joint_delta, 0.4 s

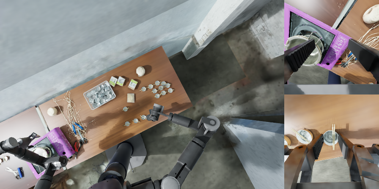R joints -22 34 -3 -106 72 74 57, 342 -431 31, 0 -1 -100, -9 -100 1, 36. L joints -130 -104 89 -104 24 145 -31, 455 431 203, -4 4 -100, 67 -74 -6, 74. Camera 436 -383 1431, 7 -2 -100, -33 -94 0

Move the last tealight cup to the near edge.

R490505498509491490502498 L497502499501500501500500
